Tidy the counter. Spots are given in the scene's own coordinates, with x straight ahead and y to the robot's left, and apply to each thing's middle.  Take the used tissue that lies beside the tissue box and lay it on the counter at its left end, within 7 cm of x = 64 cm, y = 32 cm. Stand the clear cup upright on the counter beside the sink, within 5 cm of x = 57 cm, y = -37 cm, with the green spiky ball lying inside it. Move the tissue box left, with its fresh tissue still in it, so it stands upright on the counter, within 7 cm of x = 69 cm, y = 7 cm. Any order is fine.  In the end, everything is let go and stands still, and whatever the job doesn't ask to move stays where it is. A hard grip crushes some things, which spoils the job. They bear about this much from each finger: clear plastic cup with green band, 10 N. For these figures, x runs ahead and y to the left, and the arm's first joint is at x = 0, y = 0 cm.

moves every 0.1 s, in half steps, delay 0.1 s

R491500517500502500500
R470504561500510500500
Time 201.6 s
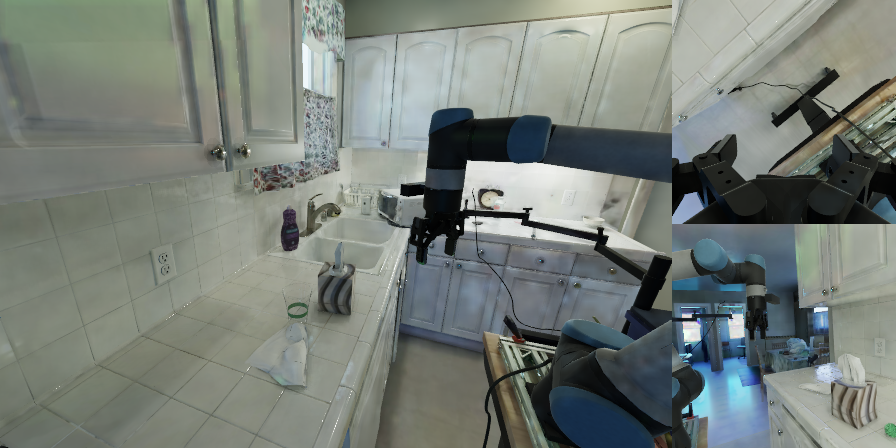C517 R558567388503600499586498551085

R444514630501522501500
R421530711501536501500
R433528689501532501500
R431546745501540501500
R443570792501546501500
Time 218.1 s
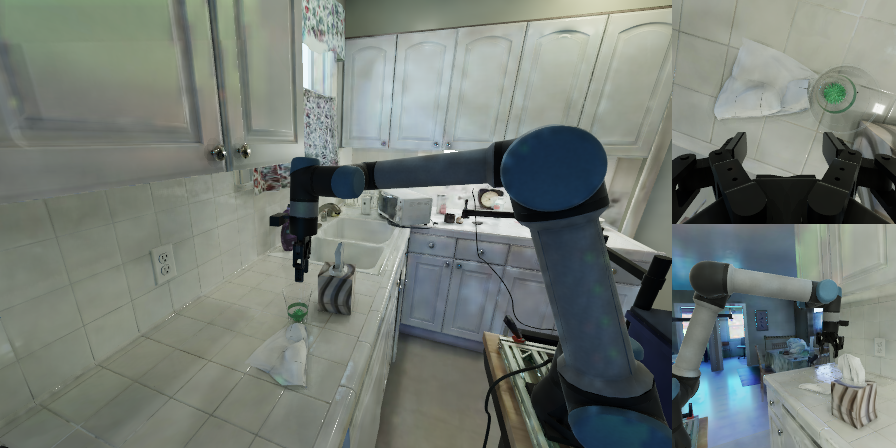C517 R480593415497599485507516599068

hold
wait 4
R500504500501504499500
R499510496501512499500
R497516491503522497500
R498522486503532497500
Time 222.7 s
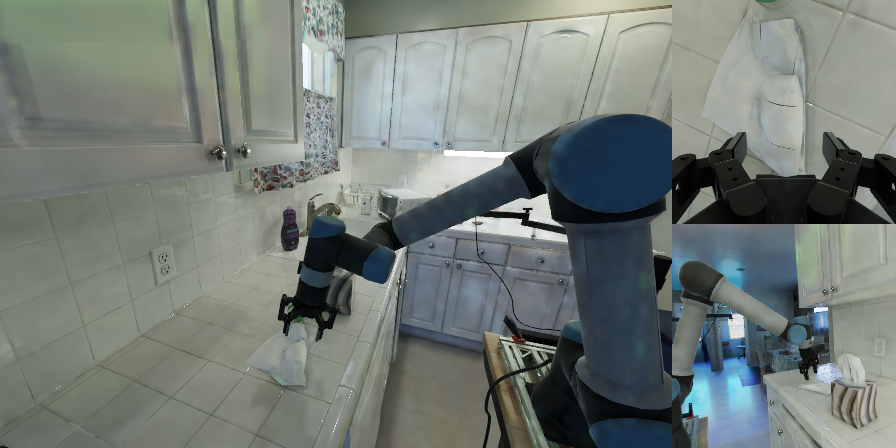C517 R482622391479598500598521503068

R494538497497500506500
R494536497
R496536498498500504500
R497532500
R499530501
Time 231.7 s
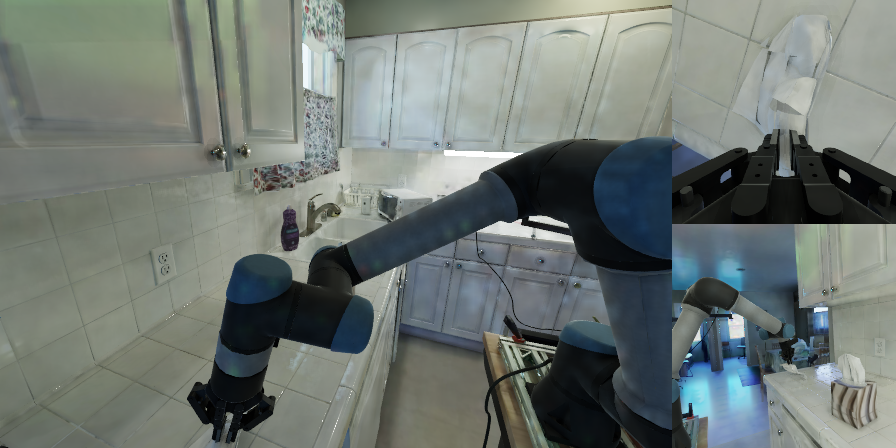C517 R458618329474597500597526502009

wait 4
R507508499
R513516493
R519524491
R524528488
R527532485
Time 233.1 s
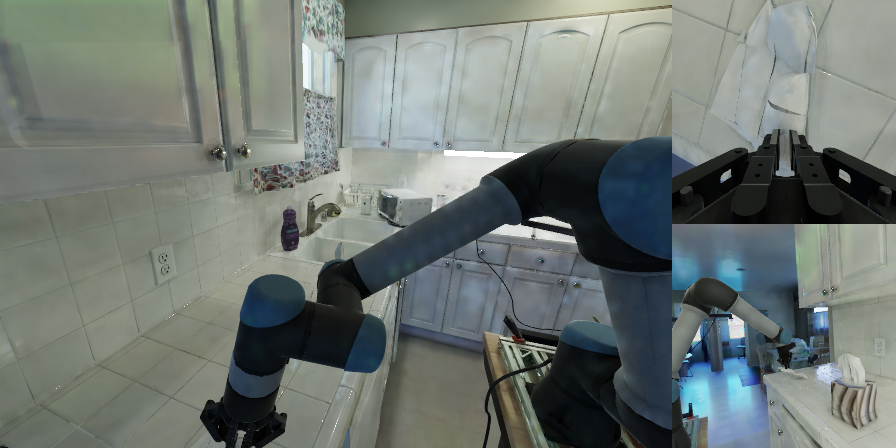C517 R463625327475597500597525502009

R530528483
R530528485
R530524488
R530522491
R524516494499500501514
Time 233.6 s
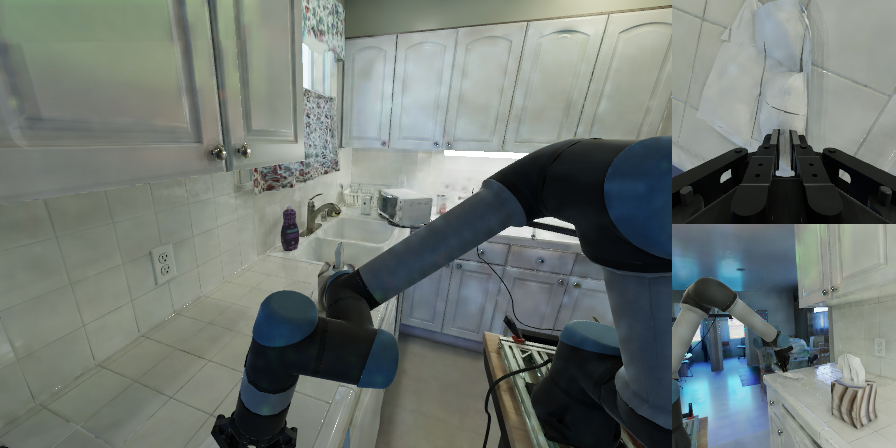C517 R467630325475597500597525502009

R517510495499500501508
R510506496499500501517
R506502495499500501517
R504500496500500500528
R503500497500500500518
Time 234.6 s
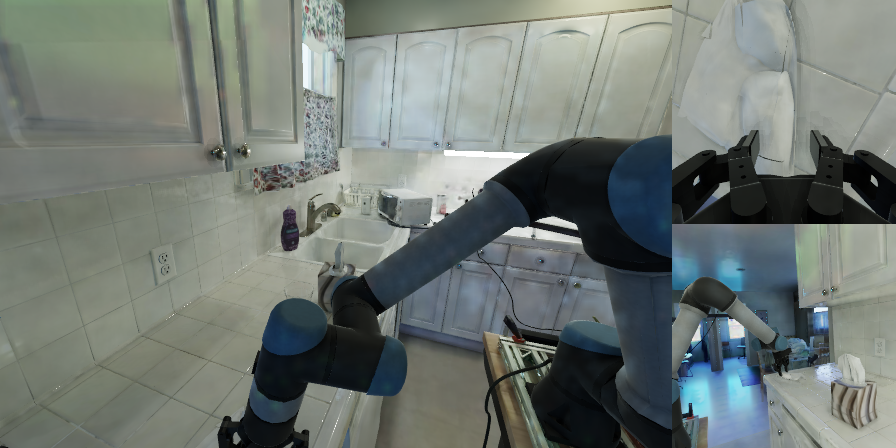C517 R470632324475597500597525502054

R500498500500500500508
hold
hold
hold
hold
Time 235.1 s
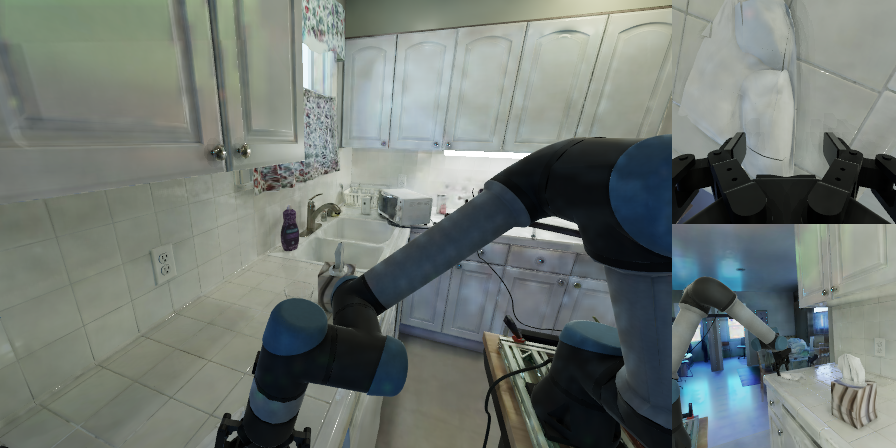C517 R470632324475597500597525502069

hold
hold
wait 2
R499478501
R499456501
R505426509500500492500
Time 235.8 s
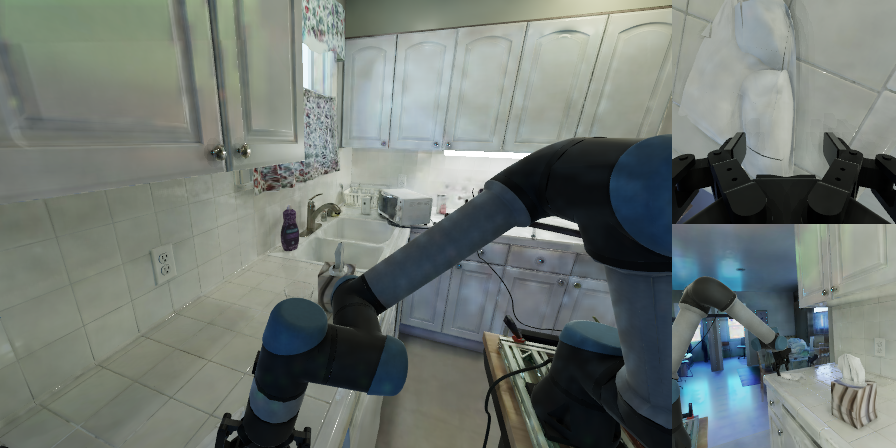C517 R470632324475597500597525502069

R512402516501500483500
R522404526501500472516
R530410535501500460516
R531430536501502460516
R531446536501502460516
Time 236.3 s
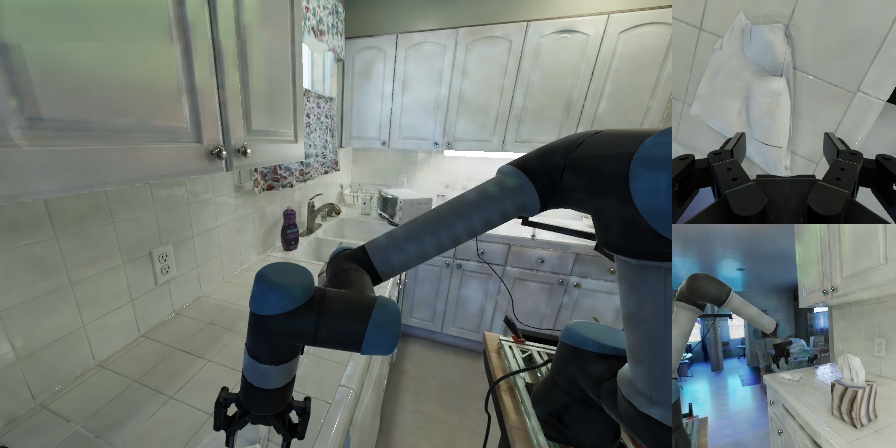C517 R472619327485599500599515502073

R523464528500502470508
R515478519501500480500
R508490512500500489500
R503498506500500494500
R501504504
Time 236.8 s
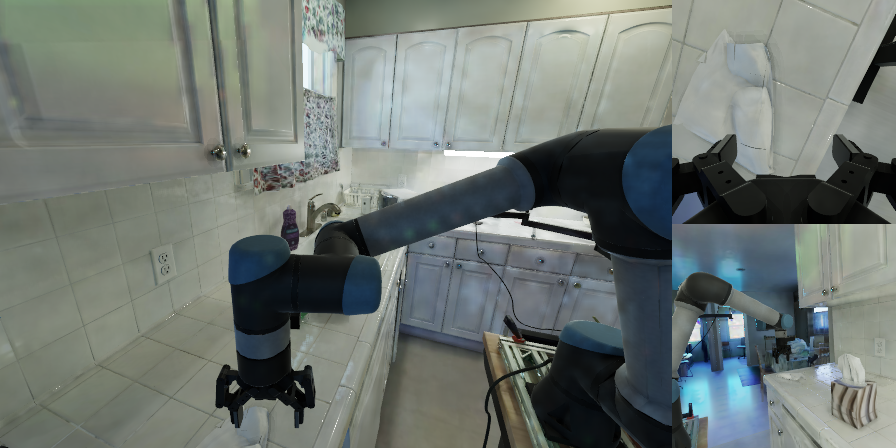C517 R476613330499600500600501502085

R500506503
R500506503
R499506501
hold
hold
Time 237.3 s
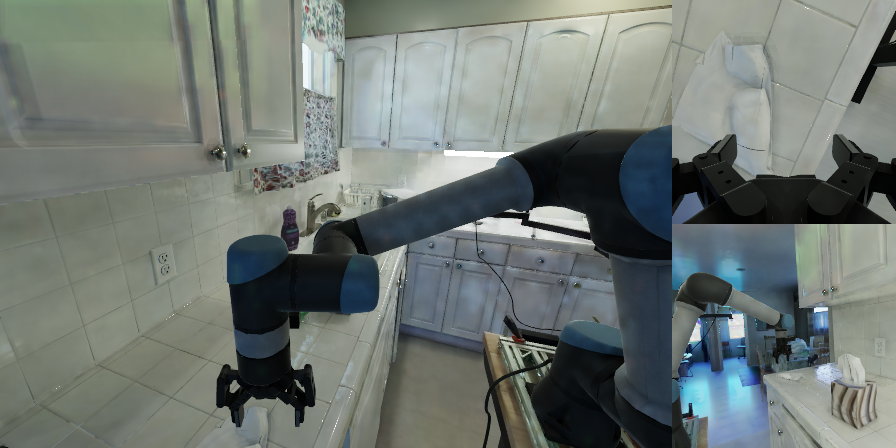C517 R476614331500600500600500502085

hold
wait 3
R498500504
R491508517504496504500
R479520539511492509500
R467534564518486513500
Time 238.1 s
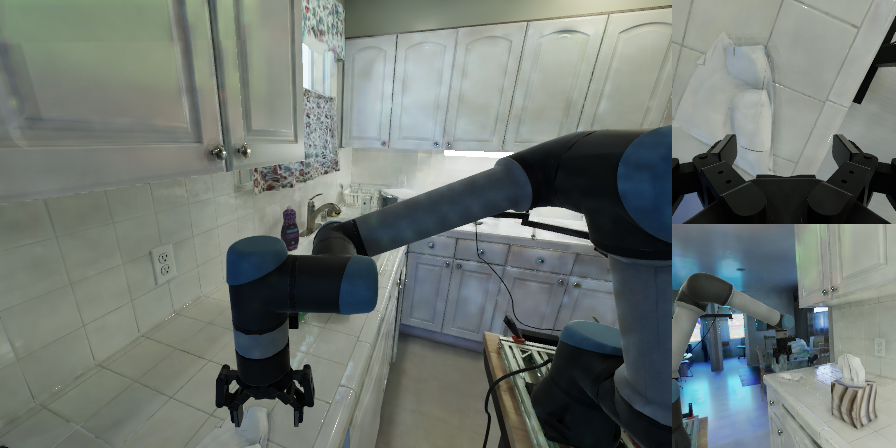C517 R475614331499600501600501502085

R457548592528482518500
R450556619535478522500
R447562643545476524500
R450562663552474526500
R456558678559476525500
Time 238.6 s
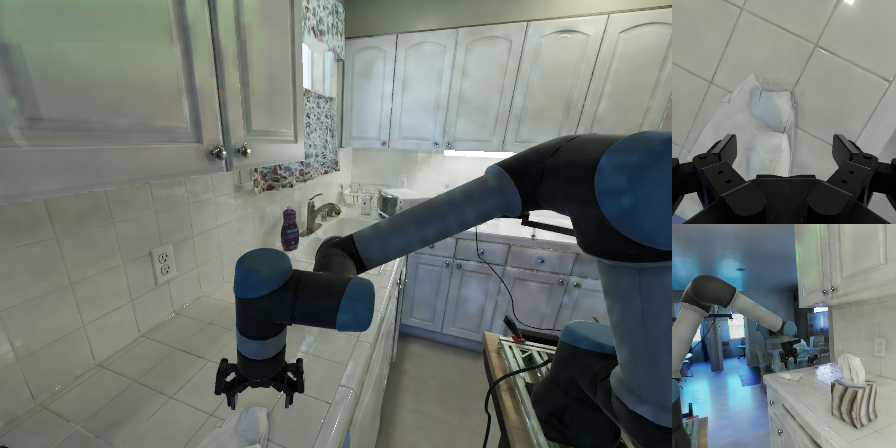C517 R468621345488598515599510512085

R469552689563476523500
R484542696569480521500
R504530697572482518500
R522520693573488514500
R542508685572492509500
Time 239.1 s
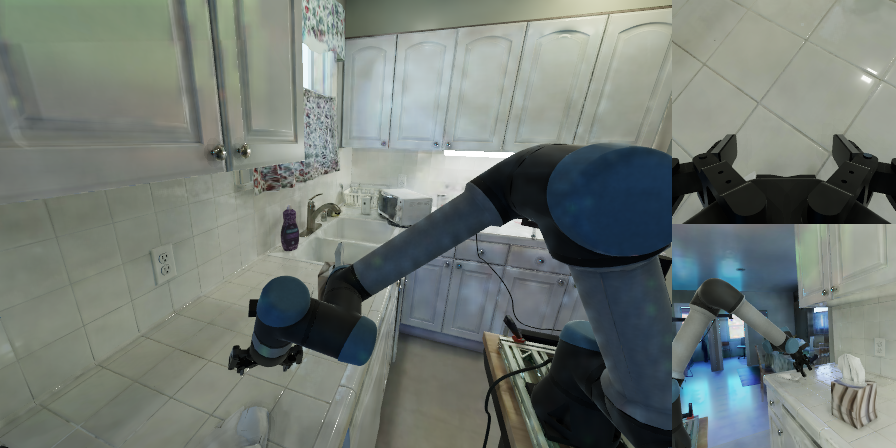C517 R463628374473586544595515529085

R560498672569498506500
R573492657565502502500
R583486638559504499500
R587484619552508497500
R583484597544508497500
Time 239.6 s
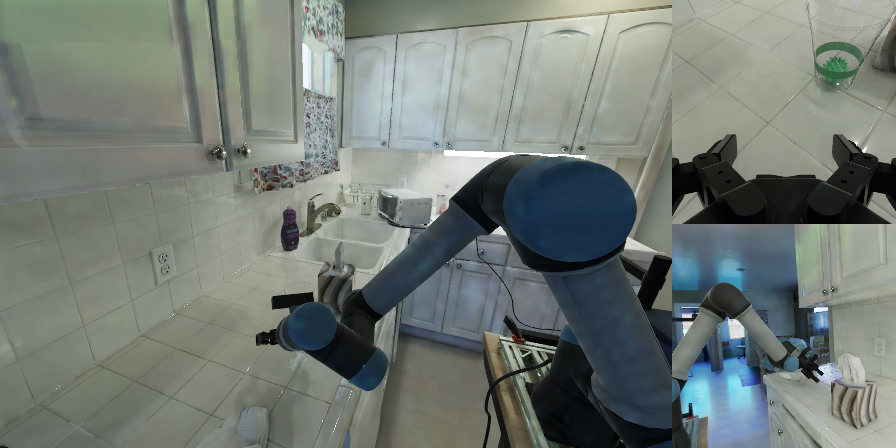C517 R470627399469564570593508535085

R574486576535508497500
R558490553526506498500
R539496532517504498500
R525500518509504497500
R514502509
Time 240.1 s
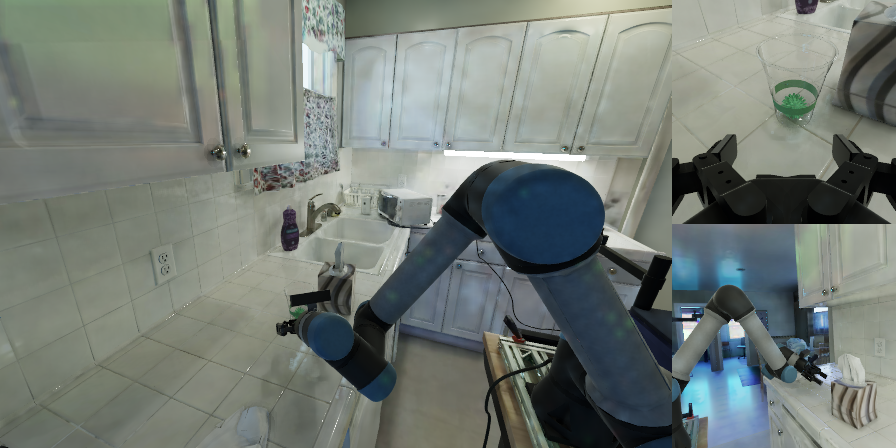C517 R480625410472551581595501532085

R508504503
R507504502
R506504500
R503504500
R503502500
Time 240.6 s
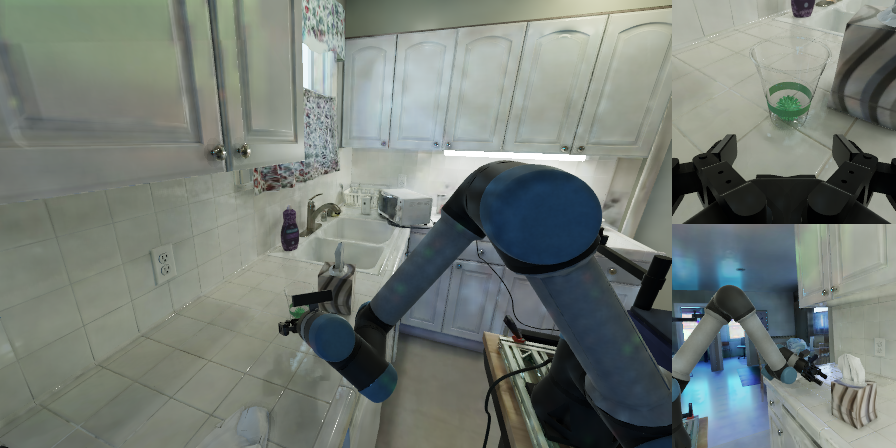C517 R481625411473550582595500531085

hold
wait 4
R497502511
R495504521
R492508529
R490512536
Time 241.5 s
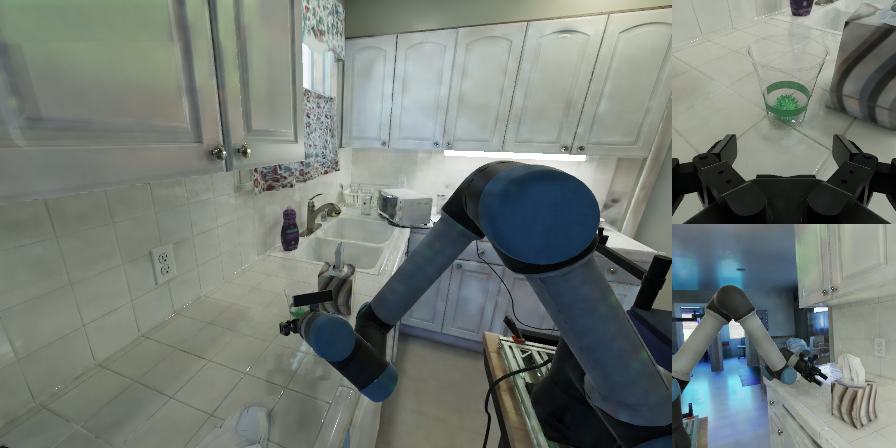C517 R481625412473550582595500531085

R490512539
R489514541
R487512542
R487512542
R486512543
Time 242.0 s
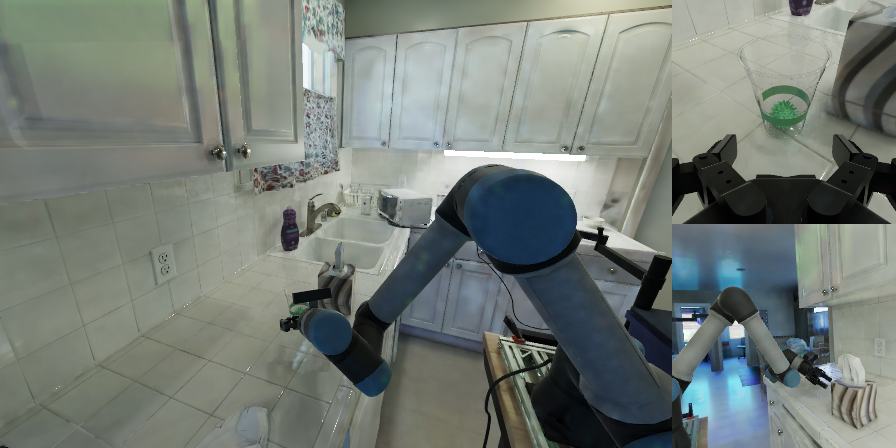C517 R480627418474550582595500531085

R486510543
R485508542
R483506543
R483506543
R483504543
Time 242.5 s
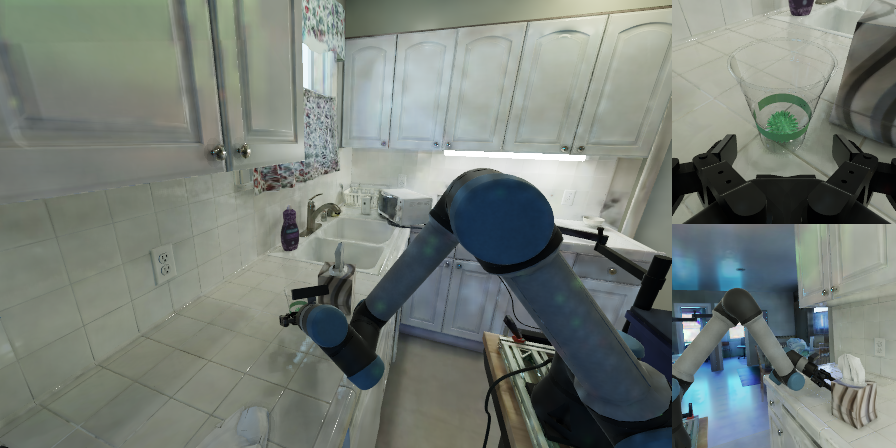C517 R479628424474550582595500531085

R483504543
R482504542
R482504542
R482504542
R485502533
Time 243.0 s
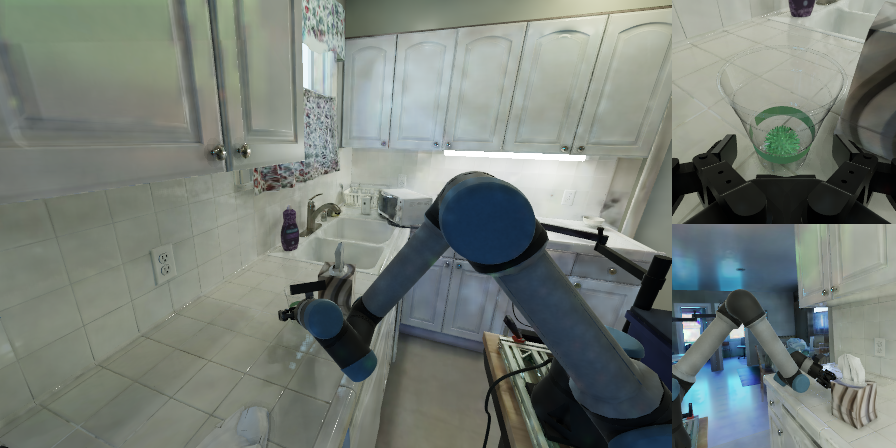C517 R477629430474550582595500531085

R488502528
R490502518501498501493
R493500512501498501493
R493500507501498501493
R496500504
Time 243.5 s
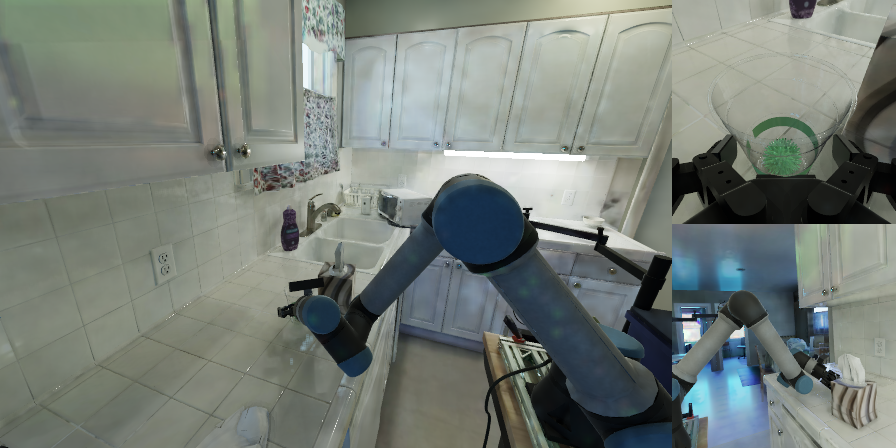C517 R475629434473550582595500531083

R496500501
R496500501
hold
hold
hold
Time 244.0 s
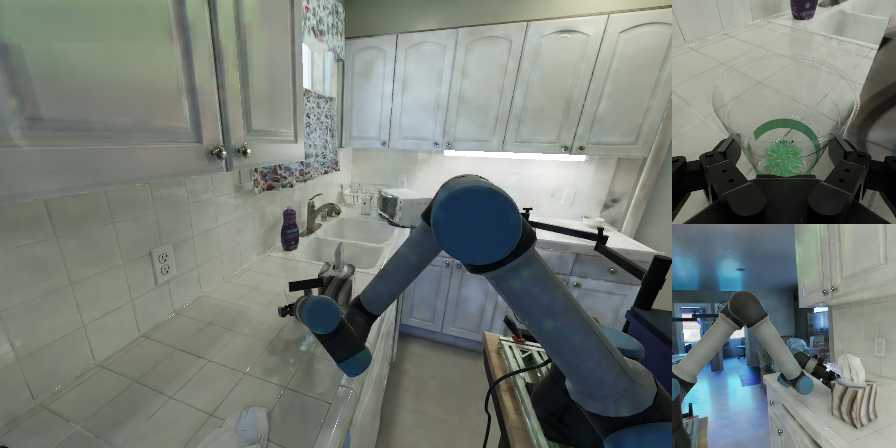C517 R475629434473550582595500532078

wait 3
R501488499
R501474499
R501458499
R501446499
R497420500500498500500
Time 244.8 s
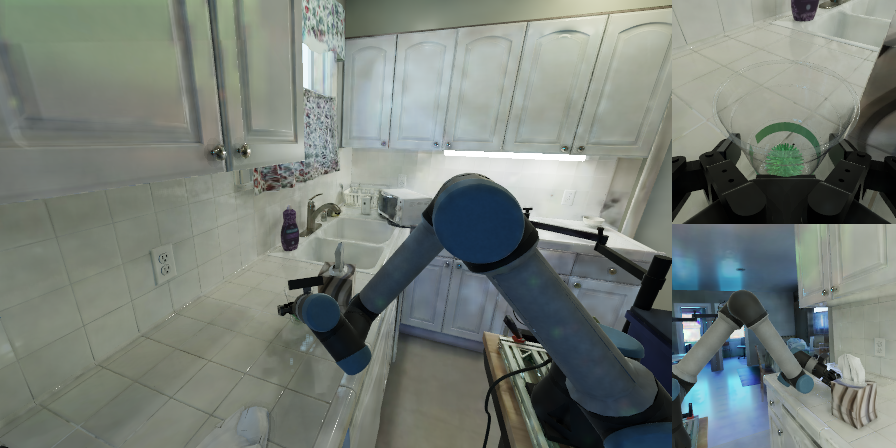C517 R475627435472550582595500532078

R494396503500494500500
R476370512500478500500
R457348521500464500500
R441334528500450500500
R450366522500458500500
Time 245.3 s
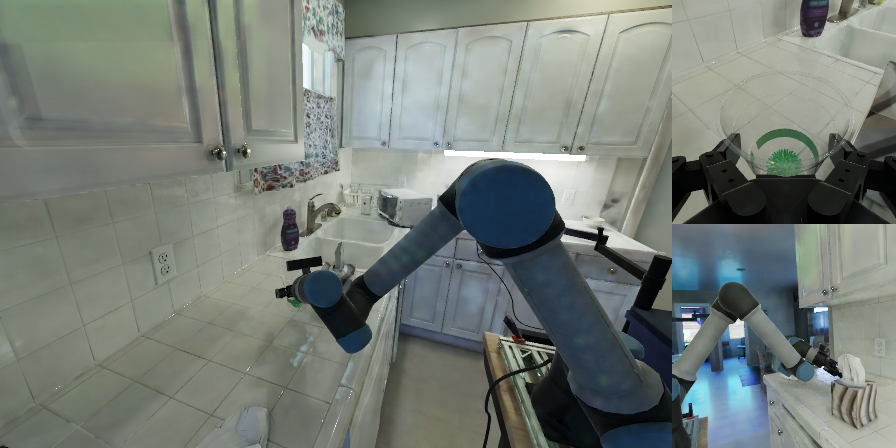C517 R472613436467550580592500539078

R444362525501454501500
R440356526501450501500
R433344530501444501500
R445372524501456501500
R448374524501456501500
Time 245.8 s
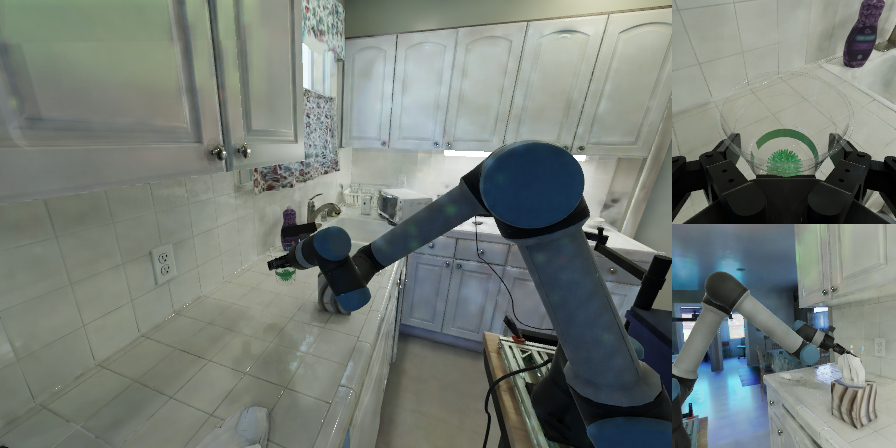C517 R462592440448551568579500561078

R451378521501458501500
R464406517501468501500
R476430512501478501500
R487456507500488500500
R496472501500494500500
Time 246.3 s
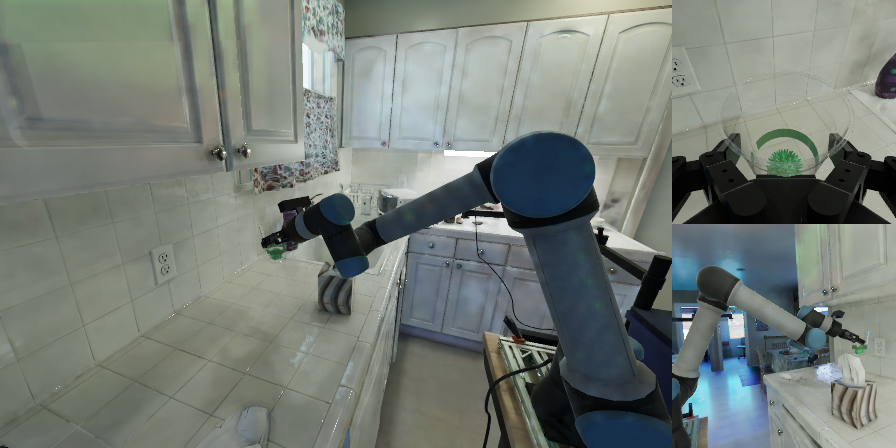C517 R456578443435550557566500575078

R500482500
R501486499
R501490499
R501492499
hold
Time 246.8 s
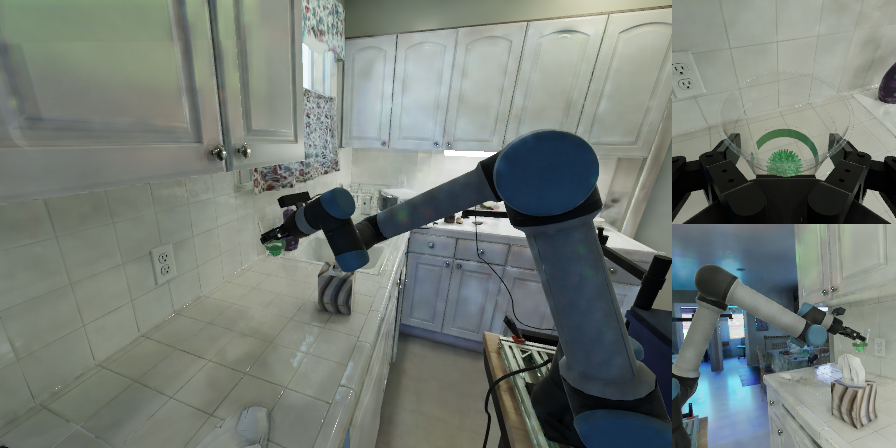C517 R455575443434551556565500576078

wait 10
R499504499
R499504499
R500504500
hold
hold
hold
R509504527
R537510597499496499500
R580516685497492497500
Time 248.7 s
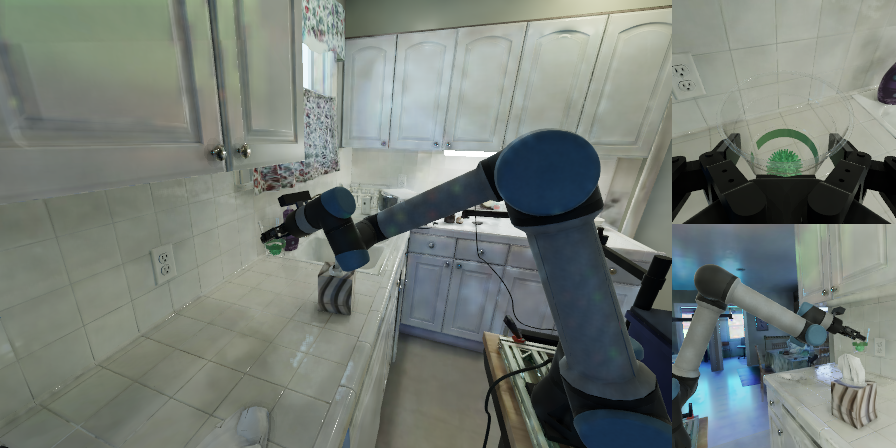C517 R456575444434550556565500576078

R633520767497488497500
R620516733499490499500
R656514754500490500500
R622508682501492501500
R639504683501492501500
